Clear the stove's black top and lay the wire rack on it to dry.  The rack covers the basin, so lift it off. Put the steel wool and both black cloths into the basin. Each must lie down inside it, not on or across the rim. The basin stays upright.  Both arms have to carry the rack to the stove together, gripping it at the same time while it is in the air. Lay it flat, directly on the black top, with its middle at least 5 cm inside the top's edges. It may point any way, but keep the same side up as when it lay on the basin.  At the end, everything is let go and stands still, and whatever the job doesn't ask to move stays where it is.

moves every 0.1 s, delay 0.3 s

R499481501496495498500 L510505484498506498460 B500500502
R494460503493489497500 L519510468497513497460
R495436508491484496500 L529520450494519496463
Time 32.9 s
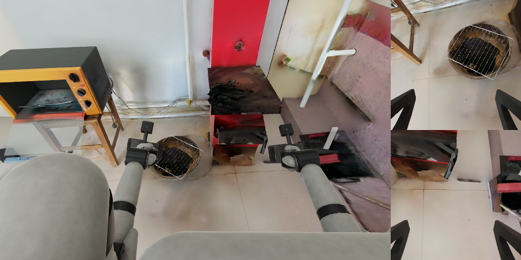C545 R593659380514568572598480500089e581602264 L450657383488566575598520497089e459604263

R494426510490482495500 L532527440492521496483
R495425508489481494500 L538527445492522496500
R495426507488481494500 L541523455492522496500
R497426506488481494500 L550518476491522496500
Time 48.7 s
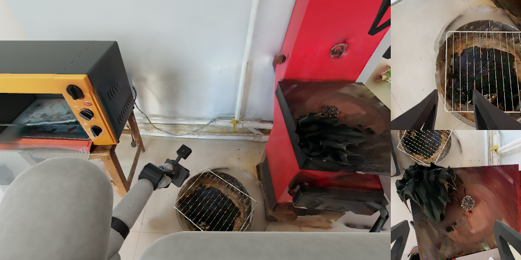C545 R603543358473594522517482597089e618507256 L490671359539579548578499437038e449601258

R500522500e500522500 L500522500e500522500
R500522500e500522500 L500522500e500522500
R500522500e500522500 L500522500e500522500
R500522500e500522500 L500522500e500522500
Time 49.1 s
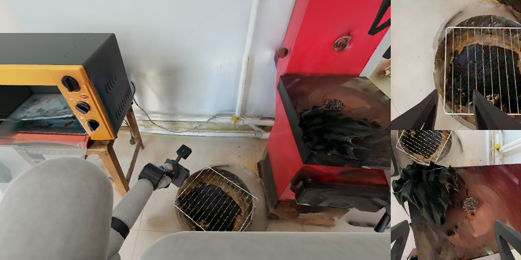C545 R603543358473594522517482597089e618507256 L490671359539579548578499437038e449601258

R500522500e500522500 L500522500e500522500
R500522500e500522500 L500522500e500522500
R500522500e500522500 L500522500e500522500
R500522500e500522500 L500522500e500522500
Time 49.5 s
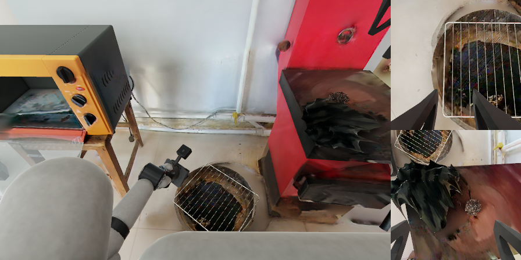C545 R603543358473594522517482597089e618507256 L490671359539579548578499437038e449601258

R500522500e500522500 L500522500e500522500
R500522500e500522500 L500522500e500522500
R500522500e500522500 L500522500e500522500
R500522500e500522500 L500522500e500522500
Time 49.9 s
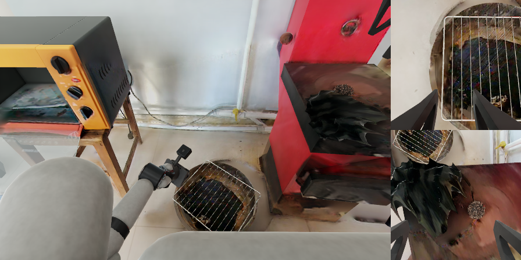C545 R603543358473594522517482597089e618507256 L490671359539579548578499437038e449601258

R500522500e500522500 L500522500e500522500
R500522500e500522500 L500522500e500522500
R500522500e500522500 L500522500e500522500
R500522500e500522500 L500522500e500522500
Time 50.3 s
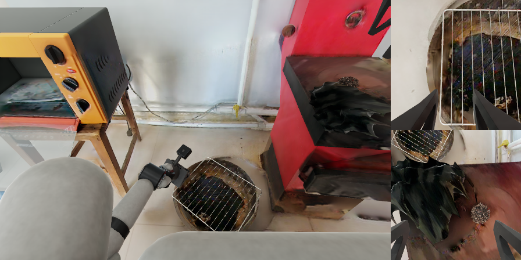C545 R603543358473594522517482597089e618507256 L490671359539579548578499437038e449601258

R500522500e500522500 L500522500e500522500
R500516500e500516500 L500516500e500516500
R500510500e500510500 L500510500e500510500
R500504500e500505500 L500506500e500505500
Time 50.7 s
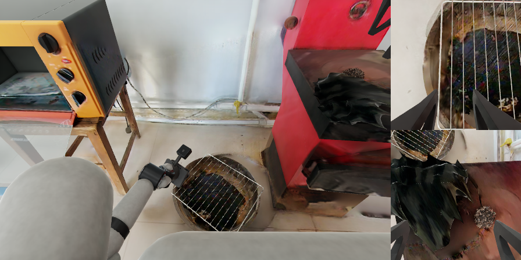C545 R603543358473594522517482597089e618506256 L490671359539579548578499437038e449600258

R500500501e499503499 L500504500e500505500
R501502500e499504500 L499505500e499505500
R502503500e499504499 L499505500e498506500
R501504500e498505499 L500504500e498507500
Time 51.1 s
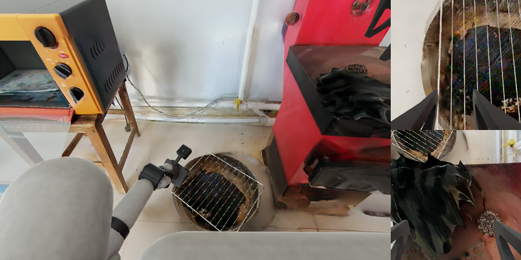C545 R602544358473594521516483597089e618508256 L490672359538579548578500437038e449601258

R501502500e499504499 L500505500e499507500
R501502500e500504499 L501504500e500505500
R502504500e500504500 L500504500e499505500
R501503500e499504500 L500504500e499505500
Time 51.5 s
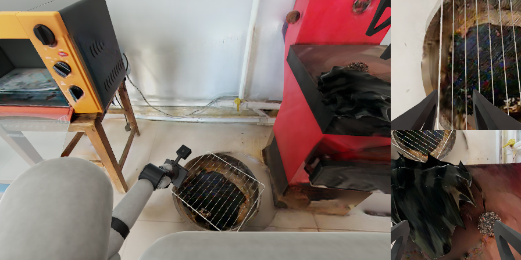C545 R602543358473594521516483597089e618507256 L490672359538579548578500437038e449601258

R501503500e499504500 L500505500e498506500
R502502500e498504499 L500504501e498507500
R501502500e499504499 L500505500e499507500
R502504500e500504499 L501504500e500505500
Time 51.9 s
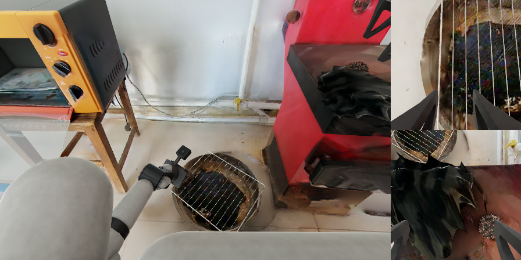C545 R602544358473594521516483597089e618508257 L489672359538579547578500437038e449601258

R501504500e499504500 L500503500e499505500
R501503500e499504500 L500503501e499505500
R501501501e499504499 L500504500e498506500
R502501501e498503499 L500503500e498506500
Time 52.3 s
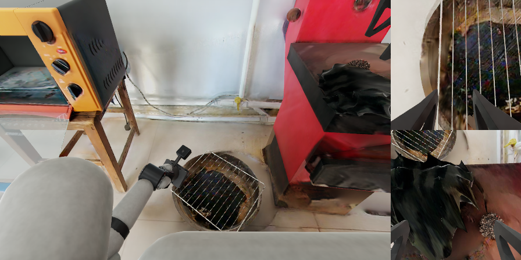C545 R602544358473594521516483597089e618508256 L490672359538579548578500437038e449601258

Re499502499 L500503501e499504500
Re500502499 L500502500e500502500
Re500501500 Le500501500
Re500501500 Le500501500
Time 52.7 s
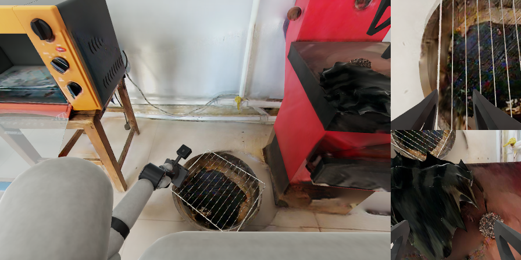C545 R603543358473594522517482597089e618507256 L490671359539579548578500437038e449601258

hold
hold
hold
hold
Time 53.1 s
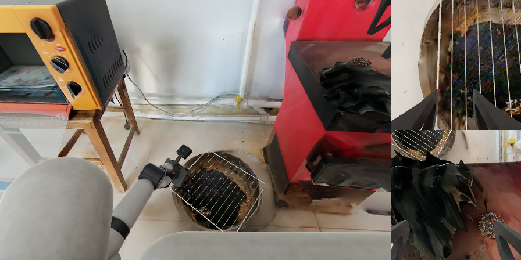C545 R603542358473594522517482597089e618507257 L490671359539579548578500437038e451601259

R501511497496499501500 L506516505
R502520493491499502500 L512532509
R503527492489500502500 L516533510
R502528493490500501500 L519521511
R502525496494500500500 L512511515
R502521498 L510510516
R502520499 L509512513
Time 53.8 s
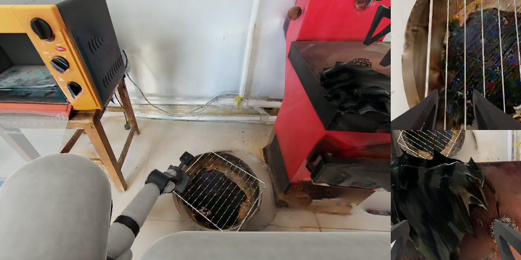C545 R603548356471595513516492598089e618509258 L493683360538580546578498437038e455602263

R502520499 L509512513
R501520499 L505504511
R501520498 L503499507
R501513498 L500497505
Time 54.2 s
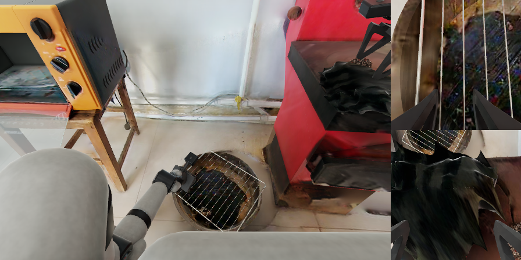C545 R603557356470595509517496598089e619511260 L497690364539580546578499437038e462602269

R502510498 L500498504
R502508498499500500460 L500498504502500501462
R502508497498500500460 L500498504502500501462
R502508497498500500460 L500499503501500500475
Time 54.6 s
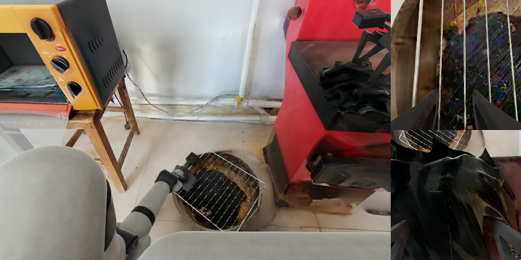C545 R603559356471595510516495599089e619512260 L497690364539580546578499437038e464602271

R501508497499500500460 L500499502501500500475
R501507498499500500460 L500499502501500500475
R502507497498500500475
R501508497498500500485
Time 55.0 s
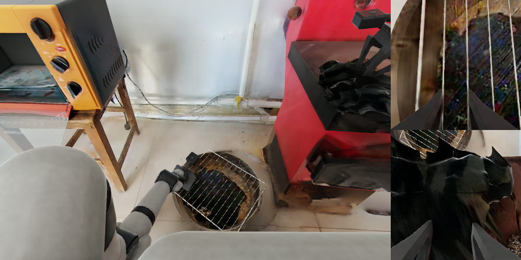C545 R603560357471595510516494599025e619512260 L497690365538580547578499437026e464602271

R500507497498500500485
R500506497498500500486
R501506498
R501506497
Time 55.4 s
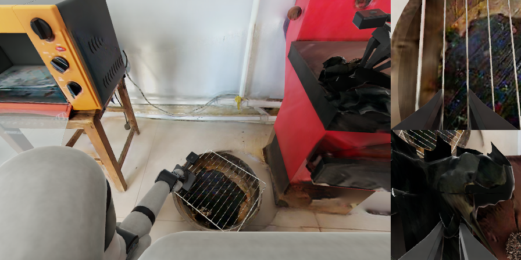C545 R603560357471595511516494598015e619512259 L497690365539580547578500437026e464602271

R500506497
R500506497
R501506497
R501506497
R500506497
R500506497
R500506497
R501506497
R501506497
R501506497
R500506497
R500506497
R500506497
R501506497
R501506497
R501506497
R500506497
R500506497
R501493498501500500490 L500496500
R501481500504500499490 L500491500
R501468503507500499490 L500487500
R501456505509500499490 L501488497
R501454506510500499490 L499491496
R500455506510500499490 L500493495
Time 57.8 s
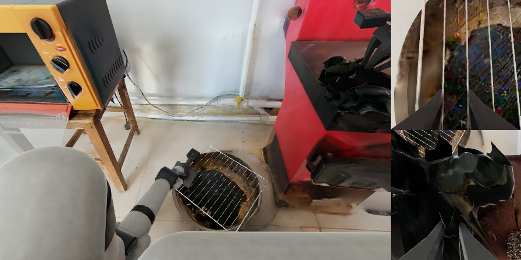C545 R603557356471595512516493598015e619511258 L498684368539578549577501437026e462602270

R499469504507500499490 L500498495
R498481503504500499490 L501501496
R498487502 L501504496
R499488502 L502503497
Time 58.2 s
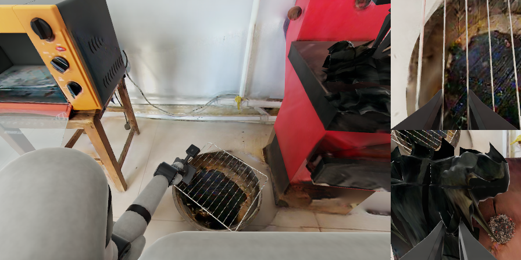C545 R604547357473594520517485597015e618508256 L498680368539578549577501437026e460602268

R499488502 L502503497
R499488502 L502503497
R499490502 L501503498
R499494501 L500502499
